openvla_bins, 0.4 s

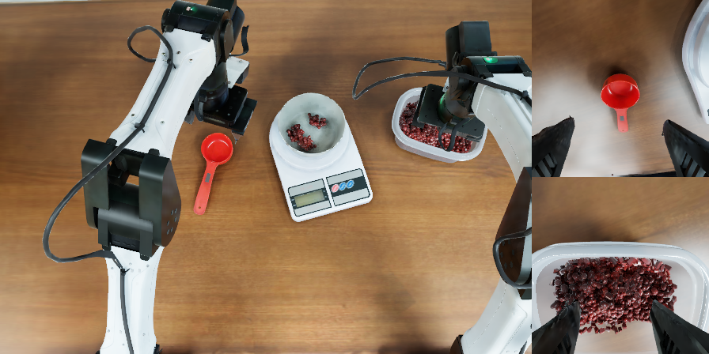R 309 -96 910, 9 14 99, 95 28 -13, 59. L -88 -89 886, -3 43 90, 95 30 -11, 87. Camera 904, -2 -34 -94

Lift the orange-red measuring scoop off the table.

128 128 128 128 128 128 162 126 132 130 139 129 121 213
